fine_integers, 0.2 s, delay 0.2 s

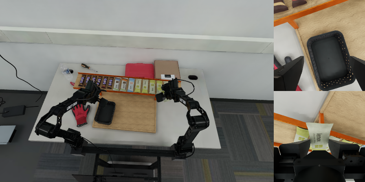R 392 -239 231, 47 22 -86, -40 91 1, 44. L 301 246 252, 39 -16 -91, -37 -93 0, 64. Camera -164 -39 1213, 51 1 -86, 7 -100 3
39195,-23911,23087,-5344,25532,1676,4369,30068,24641,25217,29378,-5611,6472,6417

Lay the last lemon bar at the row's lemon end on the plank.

43388,-28921,23690,-3144,25833,978,2940,30042,24646,25215,29377,-5590,6483,6530
